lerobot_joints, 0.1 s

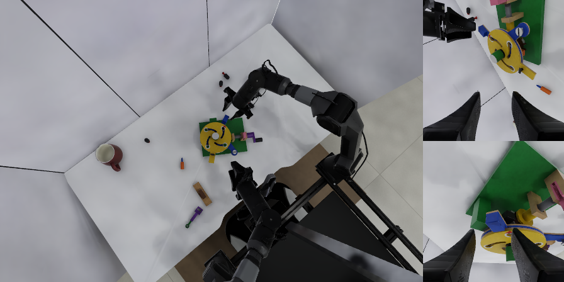R joints 15 123 -95 32 61 88, 423 -103 124, 3 50 -87, -100 -1 -4, 41. L joints -77 87 -45 78 54 -2, 241 39 213, 84 -17 -52, -39 49 -78, 36. Camera 240 140 1022, 15 -12 -98, -63 -78 0
{"right_j1.pos": 14.9, "right_j2.pos": 122.6, "right_j3.pos": -95.2, "right_j4.pos": 32.0, "right_j5.pos": 61.4, "right_j6.pos": 87.8, "right_grip.pos": 41, "left_j1.pos": -77.1, "left_j2.pos": 86.7, "left_j3.pos": -44.6, "left_j4.pos": 78.0, "left_j5.pos": 54.2, "left_j6.pos": -2.1, "left_grip.pos": 36}

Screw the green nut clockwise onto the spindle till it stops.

{"right_j1.pos": 14.7, "right_j2.pos": 123.7, "right_j3.pos": -95.5, "right_j4.pos": 32.7, "right_j5.pos": 62.4, "right_j6.pos": 88.3, "right_grip.pos": 41, "left_j1.pos": -77.1, "left_j2.pos": 86.7, "left_j3.pos": -44.6, "left_j4.pos": 78.0, "left_j5.pos": 54.2, "left_j6.pos": -2.1, "left_grip.pos": 36}
